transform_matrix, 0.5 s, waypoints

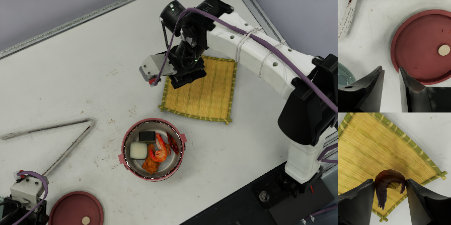R 401 -191 95, 2 28 -96, 100 1 3, 44. L 243 309 75, 30 -31 -90, -70 -71 1, 22. Camera 158 2 775, 23 -14 -96, -48 -88 1
right matrix: -0.021 0.999 0.024 0.401 0.959 0.014 0.282 -0.191 0.281 0.029 -0.959 0.095; gripper: 0.044
left matrix: 0.648 -0.700 0.299 0.243 -0.628 -0.714 -0.310 0.309 0.430 0.013 -0.903 0.075; gripper: 0.022

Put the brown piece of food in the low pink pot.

right matrix: 0.098 0.970 0.222 0.359 0.917 -0.174 0.358 -0.137 0.386 0.169 -0.907 0.240; gripper: 0.038
left matrix: 0.648 -0.701 0.299 0.243 -0.629 -0.713 -0.309 0.309 0.430 0.012 -0.903 0.075
